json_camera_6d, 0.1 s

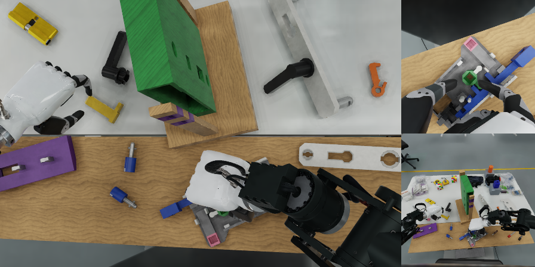R 32 122 805, 15 43 89, -91 -30 30, 28, tips -3 112 204, -4 160 210, -13 120 143, -34 125 144, -52 130 146. L -204 -54 890, 47 6 88, 45 -87 -19, 31, tips 11 110 206, 12 161 211, 20 119 144, 41 125 145, 59 131 146. Camera 859, -21 -8 -97
{"right": {"position": [0.032, 0.122, 0.805], "rotation": [-0.396, 0.852, -0.343, -0.906, -0.302, 0.297], "gripper": 0.028, "thumb": [-0.003, 0.112, 0.204], "index": [-0.004, 0.160, 0.210], "middle": [-0.013, 0.120, 0.143], "ring": [-0.034, 0.125, 0.144], "little": [-0.052, 0.130, 0.146]}, "left": {"position": [-0.204, -0.054, 0.890], "rotation": [-0.758, -0.482, 0.440, 0.448, -0.874, -0.186], "gripper": 0.031, "thumb": [0.011, 0.110, 0.206], "index": [0.012, 0.161, 0.211], "middle": [0.020, 0.119, 0.144], "ring": [0.041, 0.125, 0.145], "little": [0.059, 0.131, 0.146]}}

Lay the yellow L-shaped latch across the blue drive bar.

{"right": {"position": [0.031, 0.120, 0.798], "rotation": [-0.395, 0.852, -0.343, -0.907, -0.301, 0.295], "gripper": 0.035, "thumb": [-0.003, 0.112, 0.204], "index": [-0.004, 0.160, 0.210], "middle": [-0.013, 0.120, 0.143], "ring": [-0.034, 0.125, 0.144], "little": [-0.052, 0.130, 0.146]}, "left": {"position": [-0.202, -0.052, 0.895], "rotation": [-0.758, -0.477, 0.446, 0.438, -0.878, -0.193], "gripper": 0.028, "thumb": [0.011, 0.109, 0.206], "index": [0.012, 0.161, 0.212], "middle": [0.020, 0.119, 0.144], "ring": [0.041, 0.125, 0.145], "little": [0.059, 0.131, 0.146]}}
